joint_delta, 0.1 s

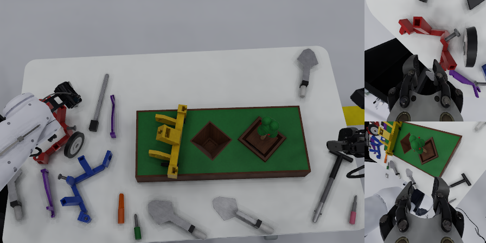R joints -38 -3 28 -110 21 -5 52, 397 -297 241, 34 55 -76, 35 -83 -44, 45. L joints 10 -39 15 -71 34 -15 -54, 544 427 93, 34 23 -91, -70 -59 -40, 32. Camera 139 72 1019, 39 -2 -92, -6 -100 0

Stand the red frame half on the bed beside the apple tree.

R500500500500500500500501 L497583494426506467571499
